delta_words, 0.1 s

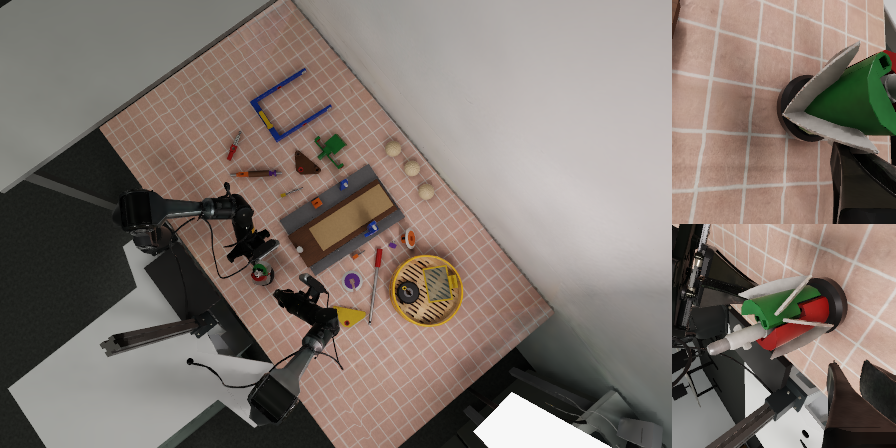R -166 1312 -23, -67 67 31, 54 73 -41, 18. L -252 1328 79, 5 81 -59, -71 -39 -59, 2. Camera 1400, 0 99 14, 100 0 0

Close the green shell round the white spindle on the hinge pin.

R right 0 tipaway 0 close 1 L down 7 tipaway 0 close 2
